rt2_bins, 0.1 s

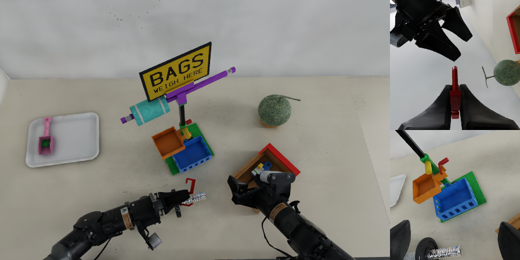R 218 -147 271, 72 42 -55, 17 -88 -45, 83. L 173 17 298, 34 -94 -8, 19 15 -97, 7. Camera -2 -7 1046, 43 -1 -90, -2 -100 0

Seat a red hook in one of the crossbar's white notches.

0 127 129 128 128 125 131 50 125 128 133 124 129 127 255
